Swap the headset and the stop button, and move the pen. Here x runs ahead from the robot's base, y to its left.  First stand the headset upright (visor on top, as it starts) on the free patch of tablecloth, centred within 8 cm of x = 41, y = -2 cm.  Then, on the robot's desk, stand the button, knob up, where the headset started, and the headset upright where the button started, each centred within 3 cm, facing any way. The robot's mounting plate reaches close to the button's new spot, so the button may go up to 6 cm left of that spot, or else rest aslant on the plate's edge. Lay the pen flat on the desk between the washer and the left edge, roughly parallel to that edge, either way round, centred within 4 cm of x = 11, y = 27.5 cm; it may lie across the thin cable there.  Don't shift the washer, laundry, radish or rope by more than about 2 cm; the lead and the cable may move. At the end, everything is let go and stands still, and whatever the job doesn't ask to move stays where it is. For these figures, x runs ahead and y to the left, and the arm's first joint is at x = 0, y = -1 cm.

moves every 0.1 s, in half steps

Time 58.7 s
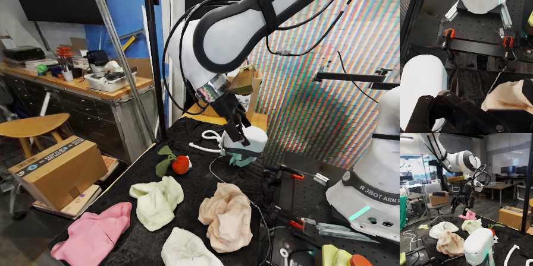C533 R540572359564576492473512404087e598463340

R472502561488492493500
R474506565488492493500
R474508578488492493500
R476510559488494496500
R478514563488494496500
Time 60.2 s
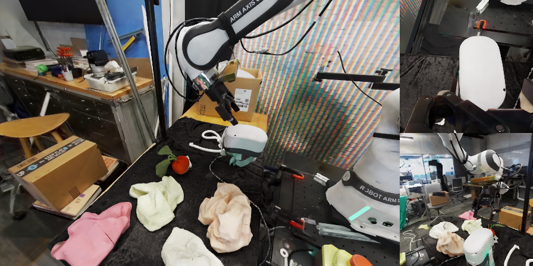C533 R538574389566575492475512404087e589469350

R483514512488496499500
R483514512488496499500
R484514508488496499500
R485512504488494499500
R484512498488494499500
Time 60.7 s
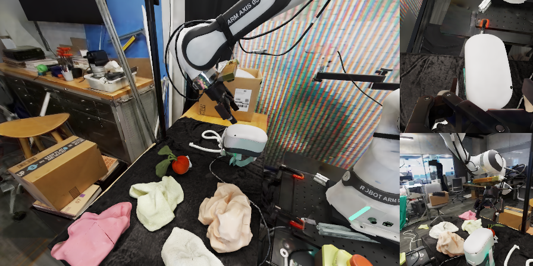C533 R538574392566574492474512404087e588470351

R484510495488494499500
R485510494488494499500
R485510494488494499500
R486512492490496500500
R489510492493498500500
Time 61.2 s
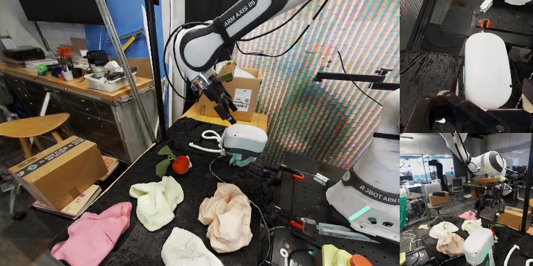C533 R537575393567574492477509403087e587471352

R493506492
R495502494
R498498496
R499496494
R502498494
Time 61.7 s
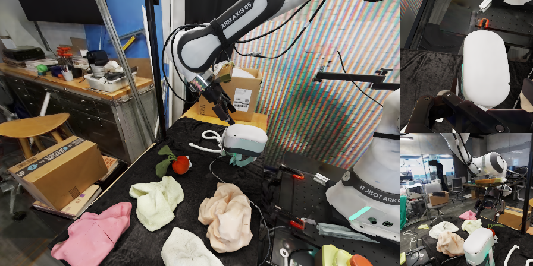C533 R536576392567573490478508403087e586472353

R502498494
R502498497
R502498497
R504498498
R504498498
R504498498
R504498498
R520516493
R538534489500498500500
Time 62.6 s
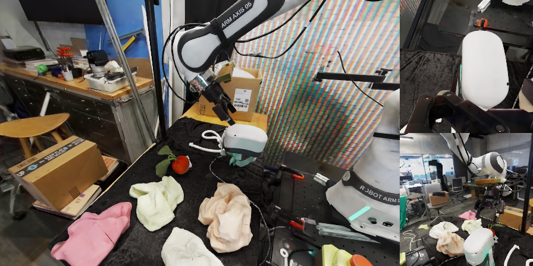C533 R537576392568573490477507403087e586472353

R550550487
R552558491
R541546495502498504500
R534540498504498505500
R529534501505498506500
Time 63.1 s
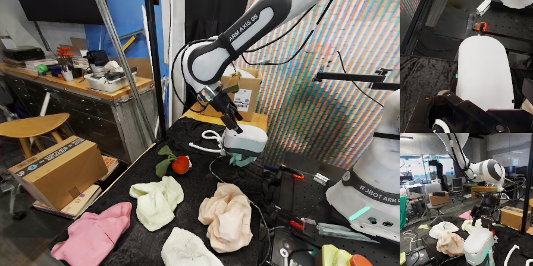C533 R544584389569572488477506403087e588471353

R525530503505498506500
R519524504506498505500
R517522508506498505500
R514520508506498505500
R516522509506498505500
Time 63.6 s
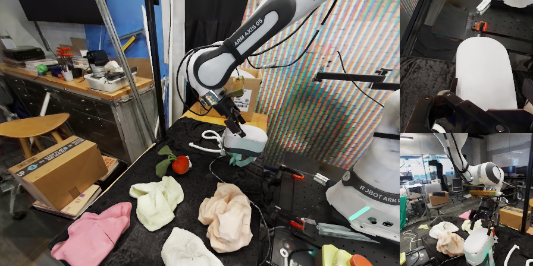C533 R547587388568572488478505403087e589470352

R516522509506498505500
R517524510506498505500
R517526510506498502500
R514524511506498502500
R510524510506498502500
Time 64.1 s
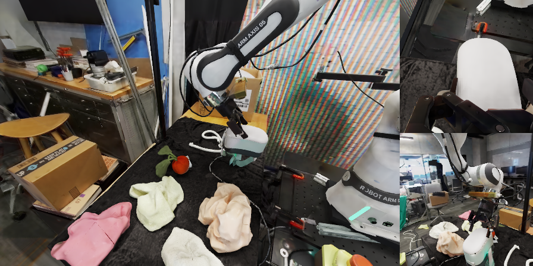C533 R549588387568573488477505403087e590469352

R506520512506498502500
R502516514506498502500
R499514514508498503500
R499514514508498503500
R500510513506496502500
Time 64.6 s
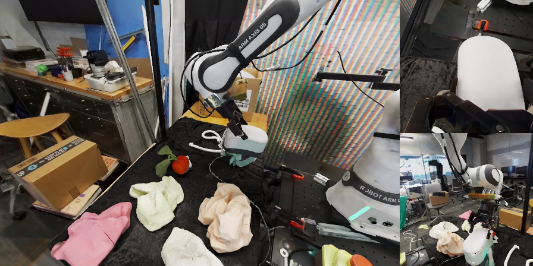C533 R550590388567573489477506403087e591469352

R503506510
R501502506
hold
hold
hold
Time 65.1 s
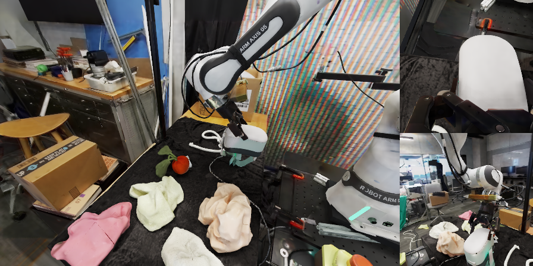C533 R550590389567574491479507403087e591469352

hold
hold
hold
hold
hold
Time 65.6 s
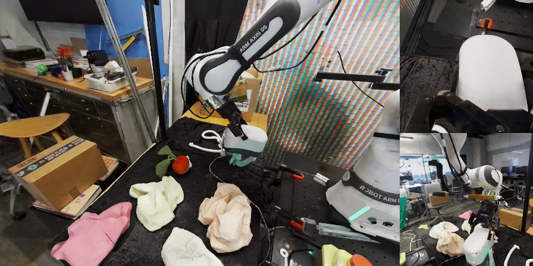C533 R550590389567574491479508403087e590469352

R500498500500502500460
R500498500500502500460
R501498498500500500460
R501498498500500500460
R501498498500500500460
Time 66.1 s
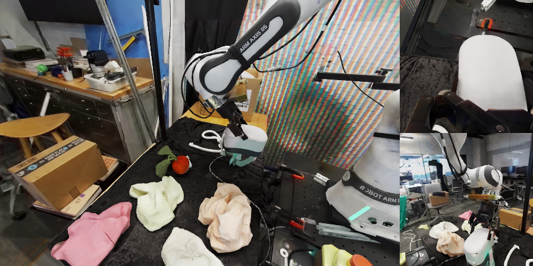C533 R550590389567574491479508403086e591469351

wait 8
R506468499
R511438498
R531404498500502500490
R553376499498504499490
R578392503497506498490
R595416503497508498490
